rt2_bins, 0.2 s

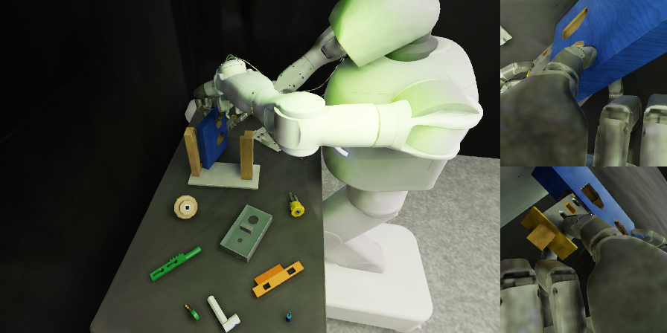R 488 -256 90, 42 76 -50, -87 48 0, 18, tips -48 -78 196, -46 -103 196, -29 -73 101, -9 -76 96, 11 -84 87. L 548 -111 203, 14 13 -98, 92 -37 8, 26, tips -44 79 195, -45 115 195, -23 80 98, -2 81 92, 15 86 84. Camera 364 727 826, 4 -70 -72, -100 -5 0

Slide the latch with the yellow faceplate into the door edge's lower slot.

0 129 129 128 128 128 128 255 128 128 128 128 128 128 128 128 128 128 128 128 128 128 128 128 128 128 128 128 128 255 128 128 128 128 128 128 128 128 128 128 128 128 128 128 128
